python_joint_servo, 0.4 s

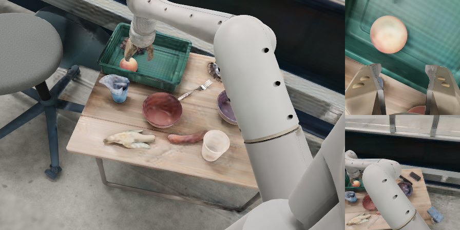R joints 37 59 36 44 -31 75 41, 684 345 110, 4 9 -99, 38 -92 -7, 82. Camera -64 182 859, 57 -1 -82, 16 -98 12
arm.servo_j([0.640, 1.027, 0.634, 0.773, -0.537, 1.314, 0.721])
arm.gripper.move(0.082)

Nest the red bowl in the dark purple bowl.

arm.servo_j([0.479, 0.939, 0.739, 0.976, -0.512, 1.231, 0.707])
arm.gripper.move(0.070)
